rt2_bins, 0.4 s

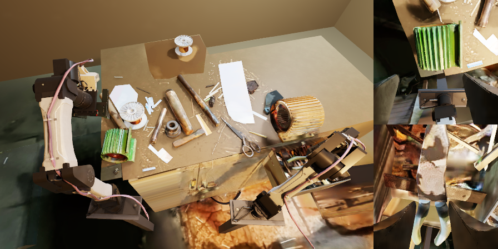R 264 -634 142, 20 -21 -96, -91 -41 -11, 44. L 275 358 455, 45 0 -89, 1 -100 1, 87. Camera -149 -11 1064, 54 2 -84, 4 -100 0

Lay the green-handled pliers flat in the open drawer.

0 141 132 94 133 134 110 255 128 128 128 128 128 128 0
